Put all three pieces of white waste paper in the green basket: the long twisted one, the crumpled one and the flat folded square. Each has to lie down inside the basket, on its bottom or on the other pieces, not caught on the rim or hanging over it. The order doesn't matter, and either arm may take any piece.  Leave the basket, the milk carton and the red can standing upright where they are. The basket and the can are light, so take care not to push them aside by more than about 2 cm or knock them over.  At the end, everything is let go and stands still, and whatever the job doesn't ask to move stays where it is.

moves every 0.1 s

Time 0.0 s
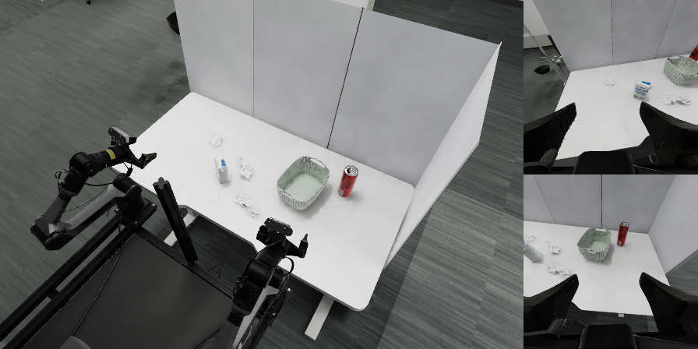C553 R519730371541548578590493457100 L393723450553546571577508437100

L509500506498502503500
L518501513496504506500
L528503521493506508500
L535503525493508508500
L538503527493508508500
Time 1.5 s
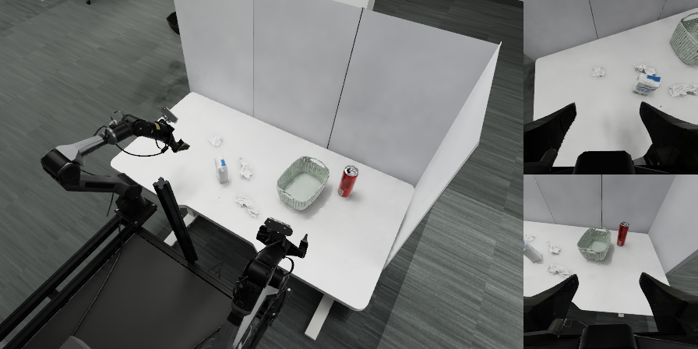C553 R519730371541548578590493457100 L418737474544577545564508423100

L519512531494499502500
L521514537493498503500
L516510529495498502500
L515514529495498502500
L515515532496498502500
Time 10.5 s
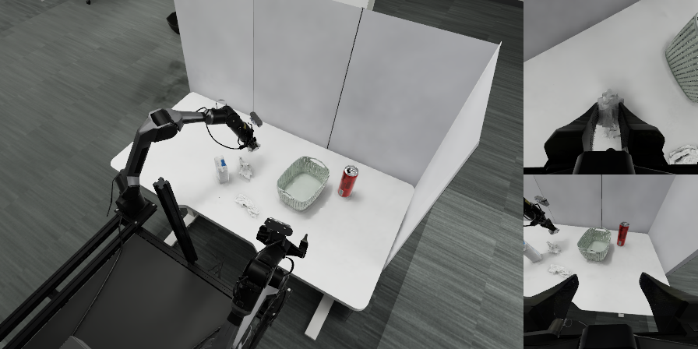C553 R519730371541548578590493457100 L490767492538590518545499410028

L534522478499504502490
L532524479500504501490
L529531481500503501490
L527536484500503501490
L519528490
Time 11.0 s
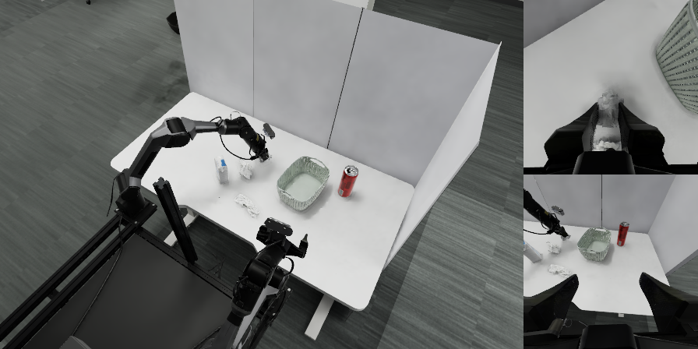C553 R519730371541548578590493457100 L501777485537591516540499409028

L514525494
L512524497
L511521499
L509519499
L506513498500501499540
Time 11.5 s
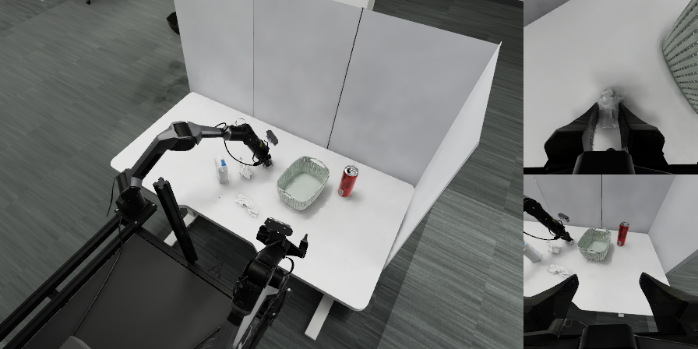C553 R519730371541548578590493457100 L504784484537592516540499408031

L505508498500501499540
L505505498501501499540
L504505499501502499524
L504505498500501499509
L504505498
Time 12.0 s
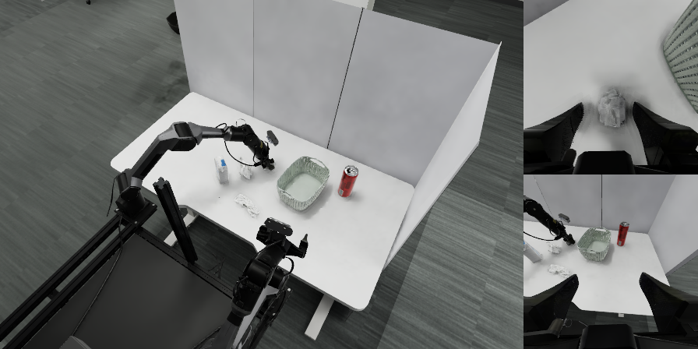C553 R519730371541548578590493457100 L505785484537591516540499408077

L503505498
L502503498
L501501499
L497484498
L493468496
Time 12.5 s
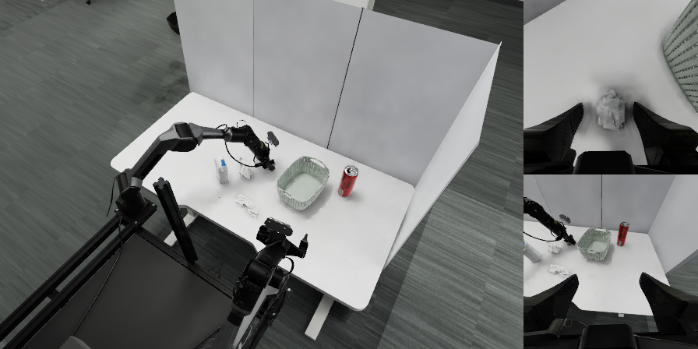C553 R519730371541548578590493457100 L505784484538591516540500408077

L485452495
L477441494
L480459494
L486479496
L490497498499500503500
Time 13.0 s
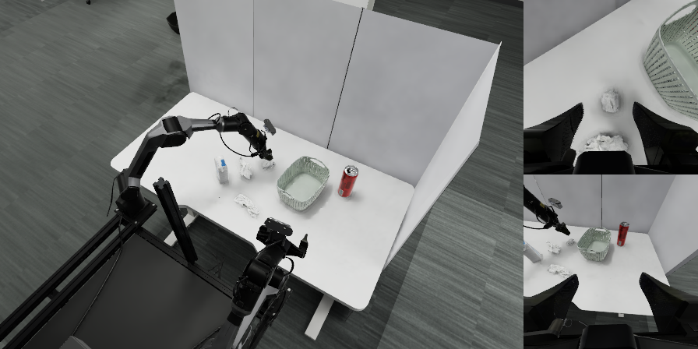C553 R519730371541548578590493457100 L502767483541590517539500408077

L491503499498500503500
L492503499499500503500
L492502499499499503500
L493501500
L496499501
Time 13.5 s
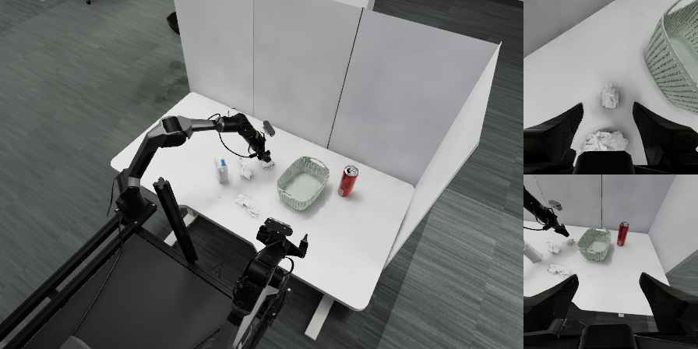C553 R519730371541548578590493457100 L501769482538591515539500408077

L498498502
L499498502
hold
hold
hold
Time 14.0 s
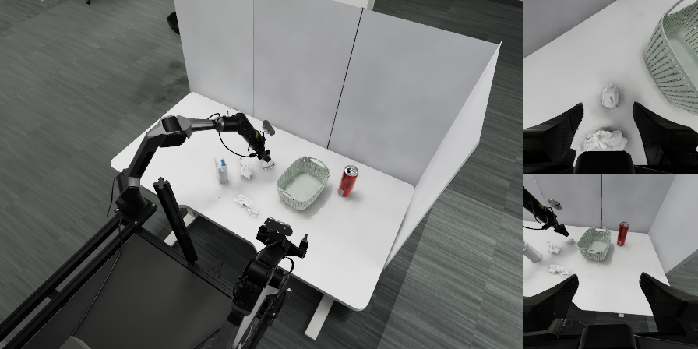C553 R519730371541548578590493457100 L500768482538591516539499408077

hold
R503501506496499502495 L490495503500498499512
R506501511492498503495 L480489505500495499512
R509502518488497504500 L470484508501492498507
R511500523488497504500 L467480510502490497500
